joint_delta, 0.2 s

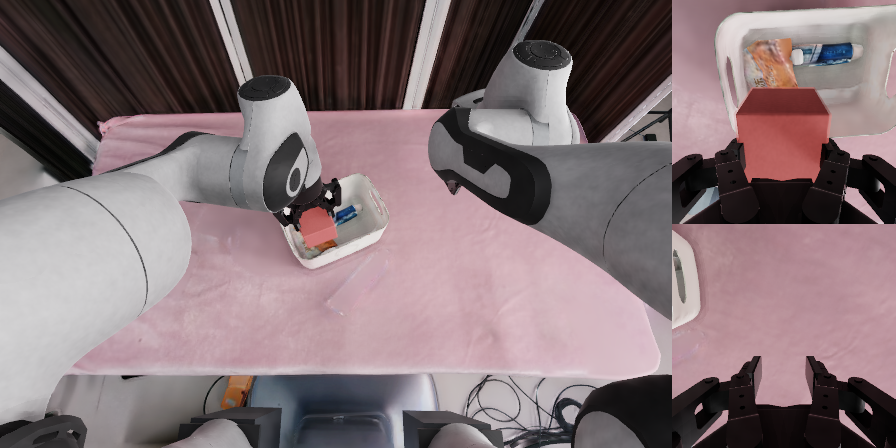R joints -4 4 3 -128 0 132 -71, 533 -265 202, 0 0 -100, 41 -91 0, 40. L joints -10 2 -11 -131 -11 127 -80, 454 49 192, -14 -11 -98, 37 -93 6, 57. Camera 154 -23 866, 40 4 -92, 1 -100 -3

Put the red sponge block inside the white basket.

L483553490572514483441460
